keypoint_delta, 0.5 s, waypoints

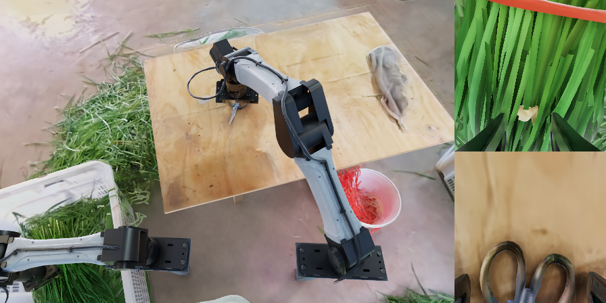R 5 712 574, 4 94 33, 100 -1 -8, 84. L -661 1034 66, 1 100 0, 78 -1 63, 33. Camera 1220, -4 88 47, 100 4 0

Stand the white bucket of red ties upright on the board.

R516461491496501498505501496 L502464500506500504498501498
